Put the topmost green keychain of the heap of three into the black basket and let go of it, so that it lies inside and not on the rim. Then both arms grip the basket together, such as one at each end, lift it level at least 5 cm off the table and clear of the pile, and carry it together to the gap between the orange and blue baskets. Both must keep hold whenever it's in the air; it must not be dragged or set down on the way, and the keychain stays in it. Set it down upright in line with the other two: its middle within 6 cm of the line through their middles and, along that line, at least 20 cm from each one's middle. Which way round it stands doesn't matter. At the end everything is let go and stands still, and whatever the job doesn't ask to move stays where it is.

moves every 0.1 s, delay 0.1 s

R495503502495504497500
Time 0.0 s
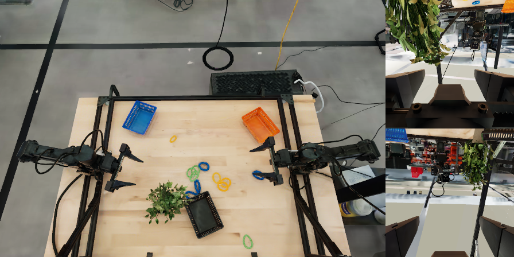C565 R554718312400500494506507400080 L450717303596503474526497596080

R489507503490509495500
R485509505485513493500
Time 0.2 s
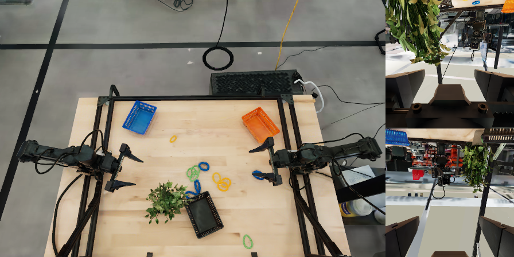C565 R552719313400504499501502400080 L450717303596503474526497596080

R482511505482515492500
R481513506481516491494
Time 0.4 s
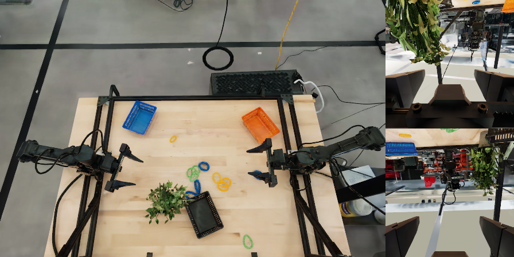C565 R549721314401510509490490401080 L450717303596502474526497596080

R481513505481516490494
R481515505482516489492
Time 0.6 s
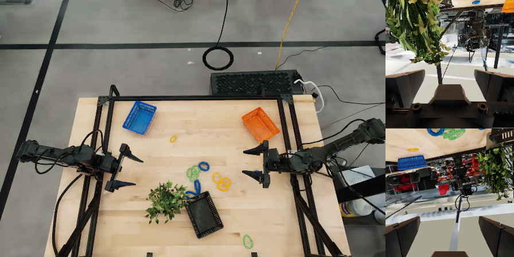C565 R544725315404522520475477406074 L450717303596502474526497596080

R481515505482516489495
R481516506482516489493
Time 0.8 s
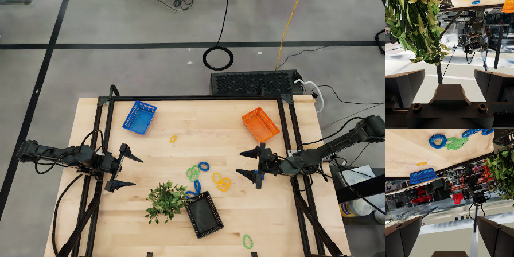C565 R541728316408531526465471411070 L450717303596502474526497596080

R481515505481516490495
R481516505482516490493
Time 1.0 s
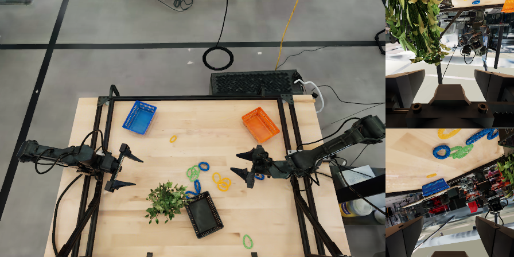C565 R536732317416543533450462423065 L450717303596502474526497596080

R482515505482516489495
R482515505482515489493
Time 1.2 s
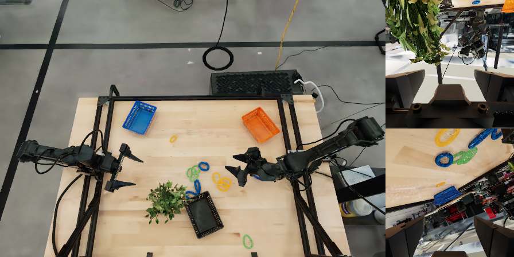C565 R533735318424554537438458434061 L450717303596502474526497596080

R482516504481515489495
R482516504482515490493
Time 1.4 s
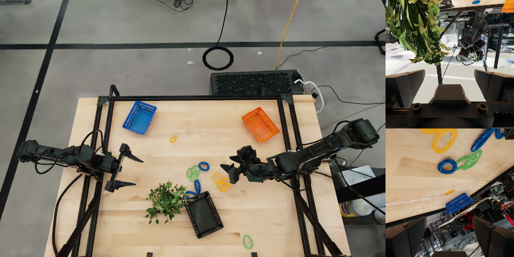C565 R529738319433564537428455447057 L450717303596502474526497596080

R482515504482516490500
R482515504482516489494
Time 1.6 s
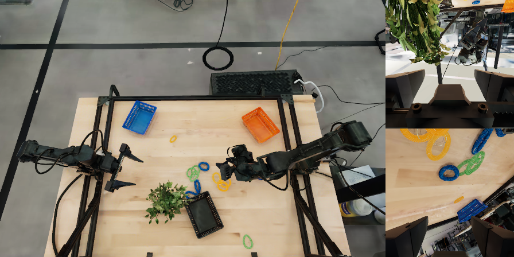C565 R526740320440571537422455458054 L450717303596502474526497596080

R482515504482515489500
R482514504482515489493
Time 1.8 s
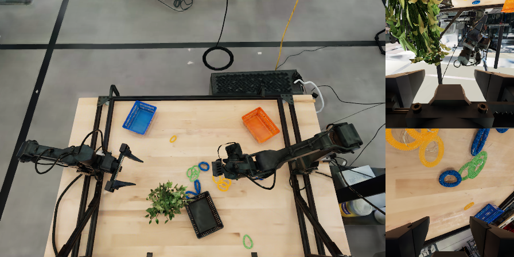C565 R523743320450580534414457473051 L450717303596502474526497596080

R482515504481515489495
R482514504481516490500
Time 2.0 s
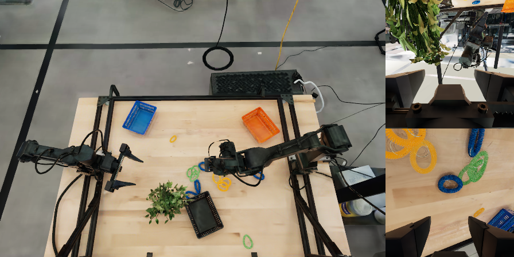C565 R519746321460587528408462488046 L450717303596502474526497596080

R482515504482516489500
R483515503482515489500
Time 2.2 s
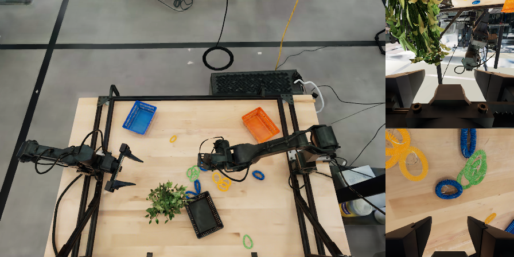C565 R515749322469593521405468503046 L450717303596502474526497596080

R483514503482515490500
R486512503485513491500
